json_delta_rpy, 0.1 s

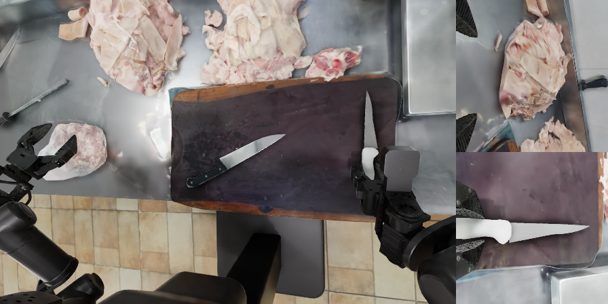R 251 -362 52, 37 -1 -93, -2 -100 0, 30. L 377 440 182, 75 -31 -59, -38 -93 1, 95. Camera 300 -219 750, -1 30 -95, -2 -95 -30

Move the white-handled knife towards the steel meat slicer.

{"right": {"grip": 0.55}}
